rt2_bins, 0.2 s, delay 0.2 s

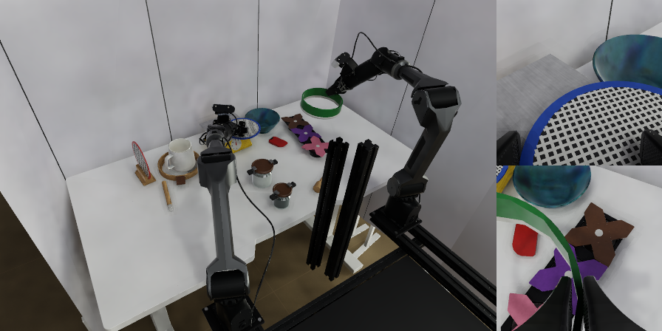R 398 -335 232, 64 29 -71, 41 -91 0, 6. L 574 -35 92, 63 -65 -42, -70 -71 6, 70. Camera -393 497 848, 64 -40 -66, -53 -85 0

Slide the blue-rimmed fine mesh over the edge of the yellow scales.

0 128 128 128 128 128 128 255 130 132 132 128 128 128 76
